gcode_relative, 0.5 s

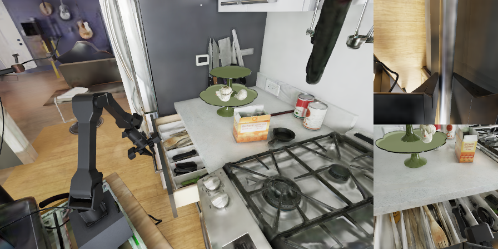R 331 213 -87, 37 -15 -91, 83 -38 41, 11. Camera 46 -485 544, 51 67 -54, 76 -65 -9

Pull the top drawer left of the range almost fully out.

G91 G1 X-23.9 Y10.8 Z0.0 A0.2 B1.3 C0.5 S0.0
